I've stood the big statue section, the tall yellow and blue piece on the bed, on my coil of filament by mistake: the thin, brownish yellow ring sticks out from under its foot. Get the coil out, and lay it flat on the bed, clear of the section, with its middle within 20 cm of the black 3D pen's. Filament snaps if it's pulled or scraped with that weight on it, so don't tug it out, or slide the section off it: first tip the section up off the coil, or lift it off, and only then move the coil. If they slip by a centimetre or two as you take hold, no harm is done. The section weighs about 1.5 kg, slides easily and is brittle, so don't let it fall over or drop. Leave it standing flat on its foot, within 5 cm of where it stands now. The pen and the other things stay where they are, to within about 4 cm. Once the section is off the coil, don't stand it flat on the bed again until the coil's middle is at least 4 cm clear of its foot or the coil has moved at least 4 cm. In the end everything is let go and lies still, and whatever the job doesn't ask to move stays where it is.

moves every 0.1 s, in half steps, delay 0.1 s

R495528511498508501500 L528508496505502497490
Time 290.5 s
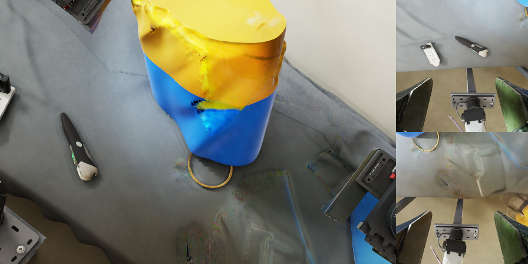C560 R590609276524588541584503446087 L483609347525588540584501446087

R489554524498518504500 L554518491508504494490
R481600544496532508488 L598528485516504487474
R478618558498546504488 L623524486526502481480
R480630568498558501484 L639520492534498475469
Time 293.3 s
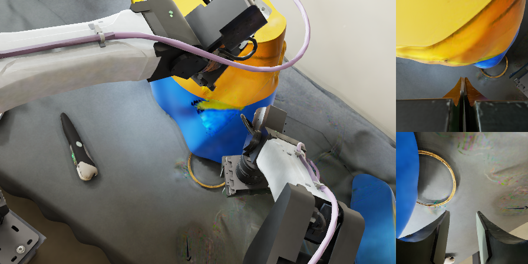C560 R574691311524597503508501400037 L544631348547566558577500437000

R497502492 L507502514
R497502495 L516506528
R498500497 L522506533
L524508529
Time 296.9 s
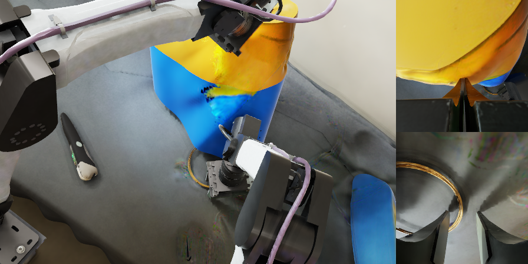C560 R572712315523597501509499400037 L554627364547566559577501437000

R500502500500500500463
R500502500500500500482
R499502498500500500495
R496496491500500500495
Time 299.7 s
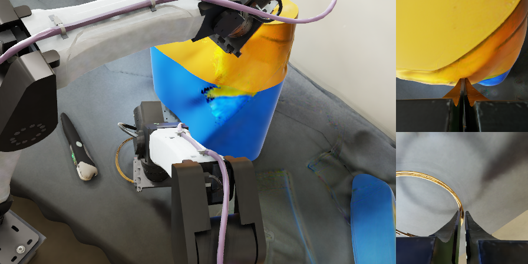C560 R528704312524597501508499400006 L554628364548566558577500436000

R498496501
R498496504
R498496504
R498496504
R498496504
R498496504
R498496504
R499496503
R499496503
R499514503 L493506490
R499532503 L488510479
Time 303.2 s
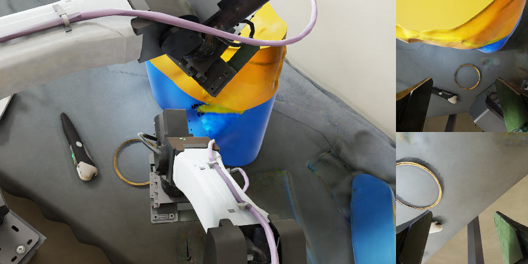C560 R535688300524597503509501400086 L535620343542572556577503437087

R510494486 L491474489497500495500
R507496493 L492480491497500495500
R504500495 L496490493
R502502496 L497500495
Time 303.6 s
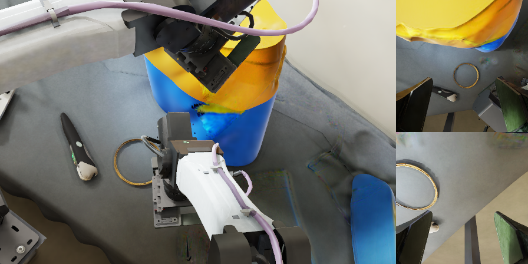C560 R536687298524597503510500400086 L533617342544571555578501437087

L502504499
L503504501
hold
hold
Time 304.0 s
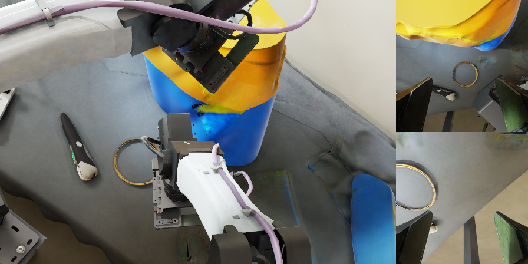C560 R536687298524597502510500400086 L533617341544571554577500437087

hold
hold
hold
hold
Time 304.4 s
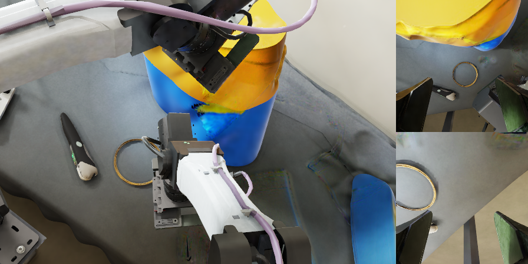C560 R536687298524597502510500400086 L533617341544571554577500437087

hold
hold
hold
hold
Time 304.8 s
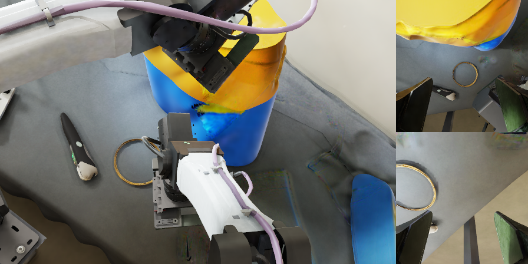C560 R536687298524597502510500400086 L533617341544571554577500437087

hold
hold
hold
hold
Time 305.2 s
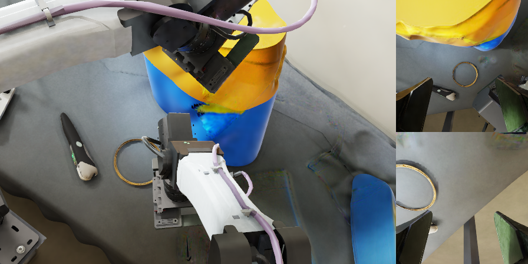C560 R536687298524597502510500400086 L533617341544571554577500437087

done
